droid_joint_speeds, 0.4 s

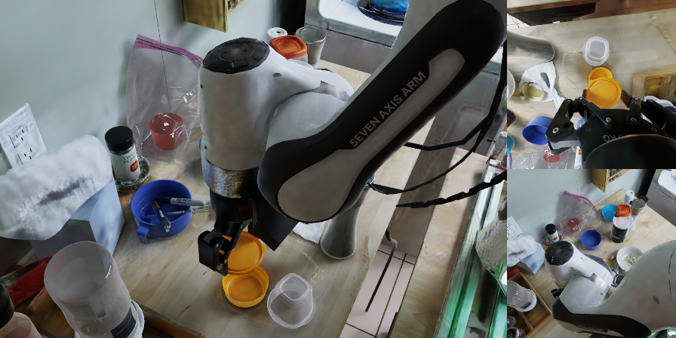R joints 101 12 -63 -141 21 146 27, 388 283 94, 0 2 -100, 11 99 2, 80. Camera 163 650 713, 34 -62 -71, -87 -49 1

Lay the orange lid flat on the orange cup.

[-0.05, 0.06, 0.09, 0.06, 0.06, -0.02, -0.01, 0.55]
